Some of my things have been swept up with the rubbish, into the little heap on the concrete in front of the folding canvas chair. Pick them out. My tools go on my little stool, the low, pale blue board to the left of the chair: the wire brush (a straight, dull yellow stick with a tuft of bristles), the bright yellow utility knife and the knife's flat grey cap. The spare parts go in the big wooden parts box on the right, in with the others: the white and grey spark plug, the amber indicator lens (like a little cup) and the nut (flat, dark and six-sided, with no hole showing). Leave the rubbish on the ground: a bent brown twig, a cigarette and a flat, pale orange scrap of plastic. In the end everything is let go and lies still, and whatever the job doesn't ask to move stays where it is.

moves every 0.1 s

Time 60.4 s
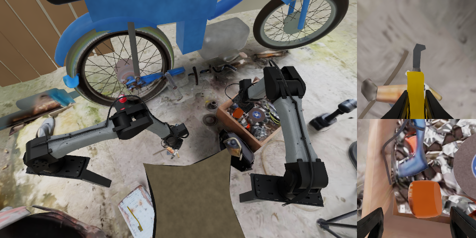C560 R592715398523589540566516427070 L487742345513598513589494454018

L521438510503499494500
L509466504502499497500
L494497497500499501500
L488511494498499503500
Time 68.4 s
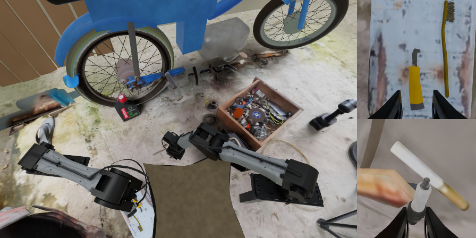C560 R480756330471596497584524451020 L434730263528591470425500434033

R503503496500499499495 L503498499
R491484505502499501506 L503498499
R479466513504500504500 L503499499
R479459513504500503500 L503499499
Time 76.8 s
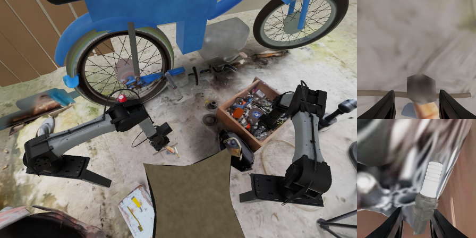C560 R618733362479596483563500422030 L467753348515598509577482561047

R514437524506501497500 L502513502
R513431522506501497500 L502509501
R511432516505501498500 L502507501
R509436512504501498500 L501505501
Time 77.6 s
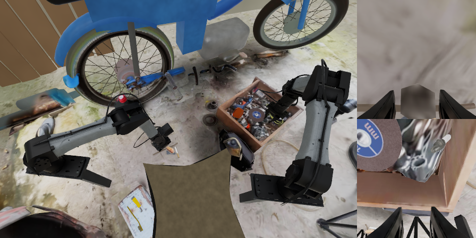C560 R620709366480597487563502422030 L468757349515598509577482561047

R499503488496501501500 L499502499
R499503489497501501500 L498502498499499500495
R501501492 L499502498500499500495
R501501492 L498502498500499500492
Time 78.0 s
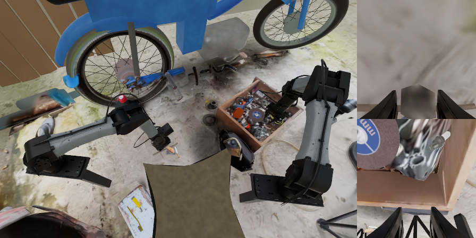C560 R619709365480597486563502422030 L468757349515598509577482561041

R501501492 L498502498500499500492
R501501494 L498502498499499500492
R501500496 L499502499500500500492
R501500498 L499501499500500500492
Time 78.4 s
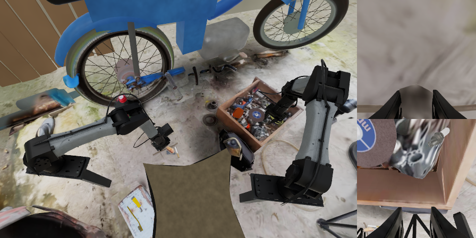C560 R619709364479597485563501422030 L468757349515598509577483561033

R501500498 L499501499500500500492
R501500498 L499501499500500500495
L499501499500500500495
L510487507501499498506
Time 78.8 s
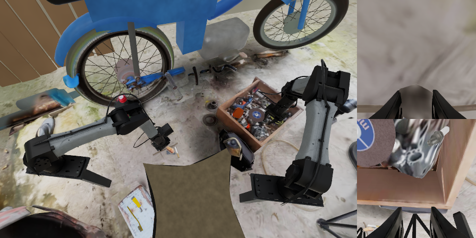C560 R618710364479597484563501422030 L468757349515598509577483561032

L522472515503500495500
L520466514503500496500
L520460514503500496500
L522454515503500495500
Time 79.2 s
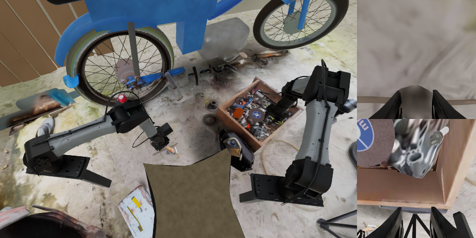C560 R619710364479597485562501422030 L467754348514599509577484561032

L522452515504500495500
L522445515504500495500
L522439516504500494500
L509464506502500497500
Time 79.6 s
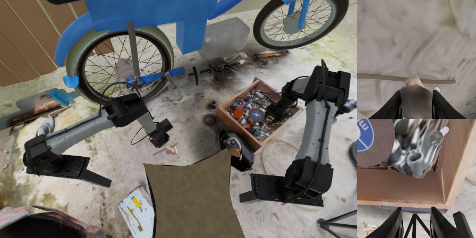C560 R619710364479597485562501422030 L468743349516598510577482561032

L496492497499500501500
L492503494
L492503494
L494501495
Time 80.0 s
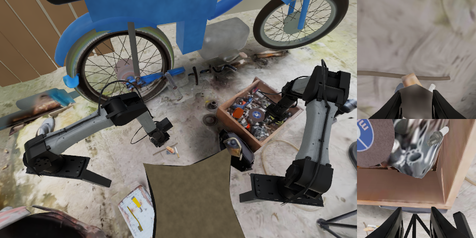C560 R619709364479596484562501422030 L469742349516598510577481561032

L495499496
L496499497
L498498499
L502497501
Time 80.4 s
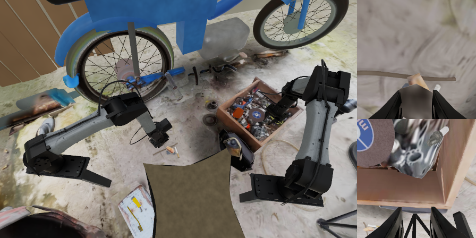C560 R619709364479596484562501422030 L467743348515599509577483561032

L502497501
L503497502
L503497502
L503497502
L503497502
L503497502
L503497502
L512499500505512499500
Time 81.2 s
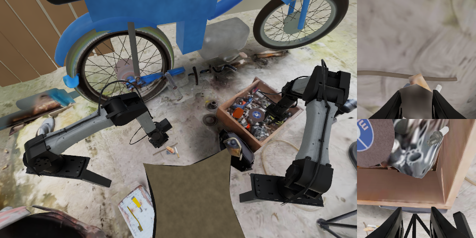C560 R619710364479596484562501422030 L467743348514599509577484561033

L520500497510524500500
L526501495514534501500
L531503493517541501500
L532505493518543501500
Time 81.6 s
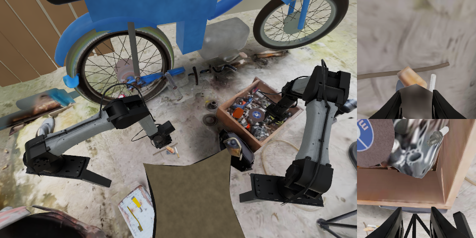C560 R619710364479596484562501422030 L474741347519597515591477534033

L528508493519544502500
L523512491519544504500
L521514489519544505500
L522514489519544505500
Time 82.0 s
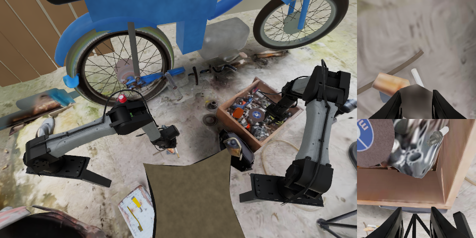C560 R619710364479596484562501422030 L483743345527594521596474491033

L524512490519545505500
L525511490519545504500
L526510490519545503500
L526510489519545503500
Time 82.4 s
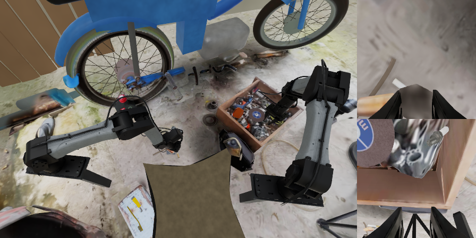C560 R619710364479596484562501422030 L490744343535591523584480449033

L527511487519545503500
L527514485518545503500
L526517483518546503500
L517527483513537503500
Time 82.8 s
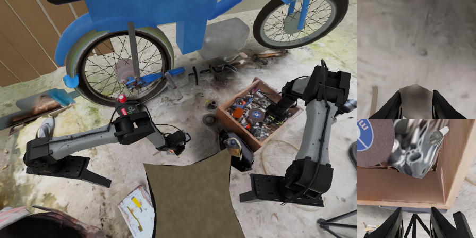C560 R619710364479596484562501422030 L498747342543587523557494418033

L508536483510529502500
L501536484505519502500
L498532485502513502500
L501523487501509500500
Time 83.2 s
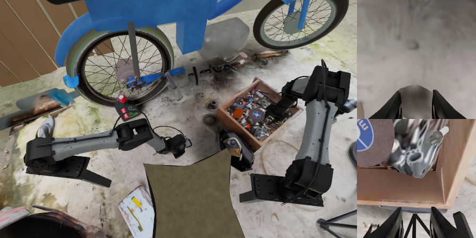C560 R619710364479596484562501422030 L498756340544587521543500410033

L507516490501506498500
L509508492501505498500
L509504492501505498500
L507503491501505498518
